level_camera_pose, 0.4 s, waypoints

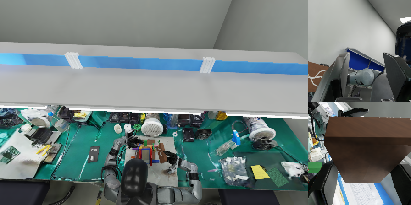R 72 820 264, -87 -38 31, 41 -91 5, 57. L -72 746 293, 68 -61 -41, -69 -33 -65, 42. Camera 1090, 2 76 64, 100 -2 0
R518705316413462531541409505057 L482686323568439459431467435042

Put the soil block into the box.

R505690308422437498561425474016 L483686322566439457430469436043
